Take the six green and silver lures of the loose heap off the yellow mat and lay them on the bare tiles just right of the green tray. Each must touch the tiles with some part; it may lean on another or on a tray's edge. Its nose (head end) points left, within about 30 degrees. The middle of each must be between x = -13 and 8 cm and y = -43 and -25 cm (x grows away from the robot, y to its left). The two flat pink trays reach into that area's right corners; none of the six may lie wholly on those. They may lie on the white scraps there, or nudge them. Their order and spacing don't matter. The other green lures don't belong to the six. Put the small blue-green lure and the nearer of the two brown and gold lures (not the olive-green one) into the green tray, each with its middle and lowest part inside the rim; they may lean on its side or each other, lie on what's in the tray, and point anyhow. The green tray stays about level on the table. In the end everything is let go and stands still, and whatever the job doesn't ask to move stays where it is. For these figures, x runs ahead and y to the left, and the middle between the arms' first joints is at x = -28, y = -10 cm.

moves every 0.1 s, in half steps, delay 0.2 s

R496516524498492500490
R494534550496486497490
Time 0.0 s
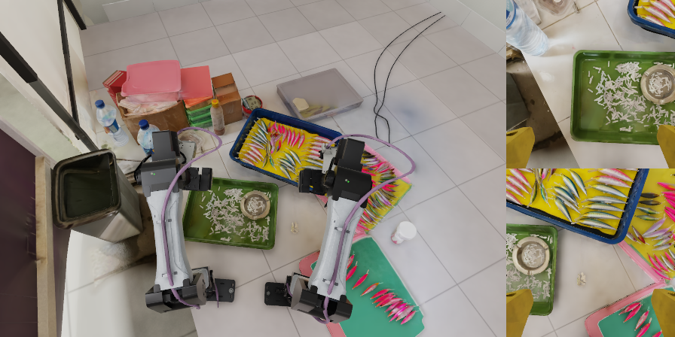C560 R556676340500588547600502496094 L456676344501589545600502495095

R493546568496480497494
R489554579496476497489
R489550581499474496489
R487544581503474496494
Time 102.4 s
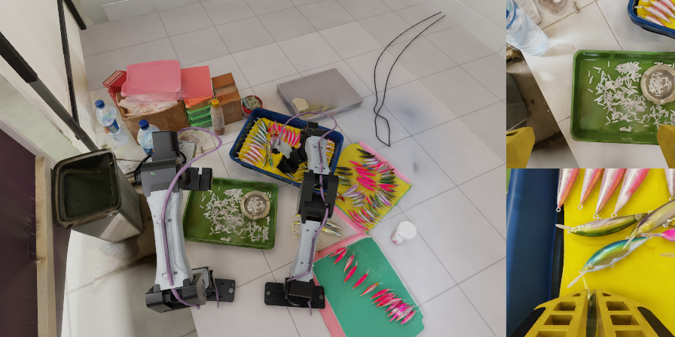C560 R529733386441581506535520591006 L456676344501589545600502495094

R502498523511512496500
R502500523511512496500
R500498522511510496500
R497498518509508497500
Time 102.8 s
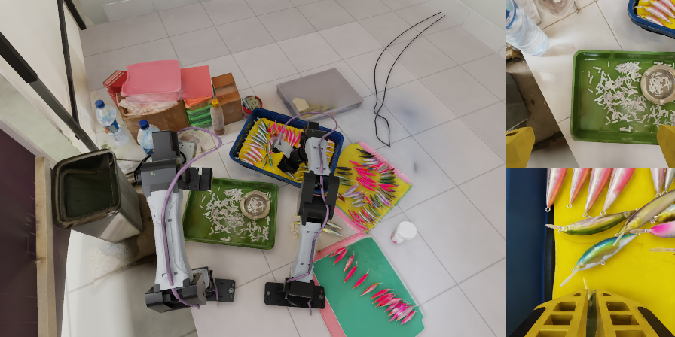C560 R530733387444582511541516590006 L456676344501589545600502495094

R496498513506504499518
R492500509504502501518
R489498504502500502511
R486498500
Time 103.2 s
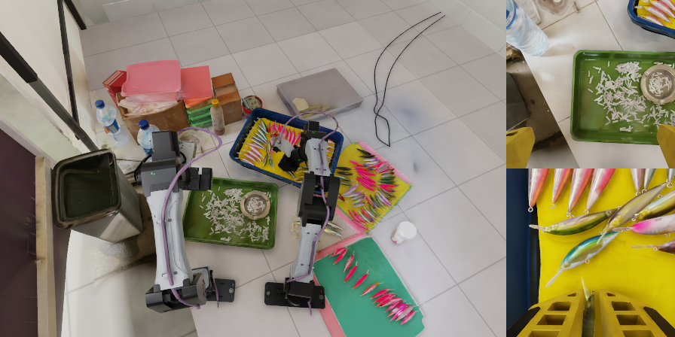C560 R532734390447583516544511589018 L456676344501589545600502495094

R486498498
R487498496
R490498496
R490498496
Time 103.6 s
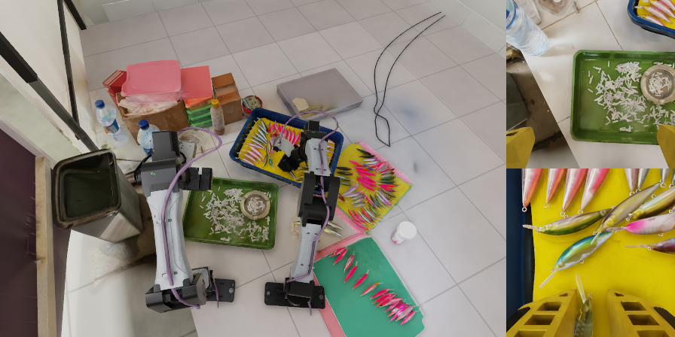C560 R532734391448583517545510589023 L456676344501589545600502495094

R490480496
R490462496498500502500
R495454495495508491500
R497448495493514481500
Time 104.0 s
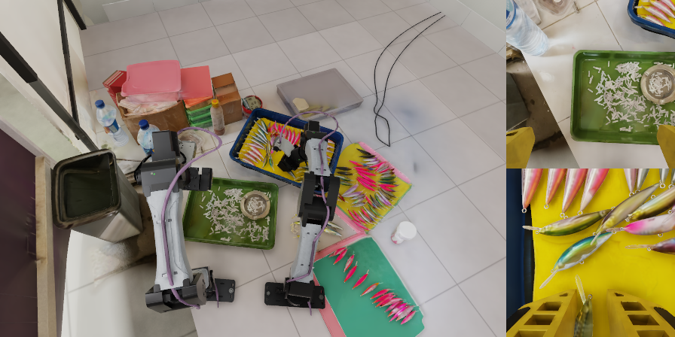C560 R532734390447583517546511588023 L456676344501589545600502495094

R501452494491518470500
R507450495490520464500
R515450496490522462500
R519454495488524460500
